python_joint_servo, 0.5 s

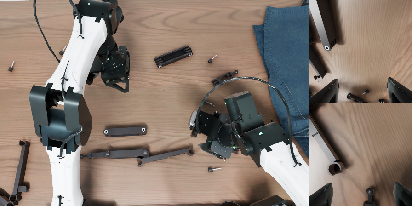R joints 20 69 39 -37 -20 -46, 222 -110 95, 23 44 -87, 93 -37 5, 62. L joints -14 131 123 -94 18 -104, 372 112 136, -27 -25 -93, 96 1 -29, 52. Camera 30 19 907, 34 1 -94, -2 -100 -2
right.servo_j([0.350, 1.202, 0.673, -0.651, -0.356, -0.798])
right.gripper.move(0.062)
left.servo_j([-0.251, 2.293, 2.138, -1.643, 0.306, -1.811])
left.gripper.move(0.052)

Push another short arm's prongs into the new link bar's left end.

right.servo_j([0.122, 1.183, 0.689, -0.856, -0.267, -0.983])
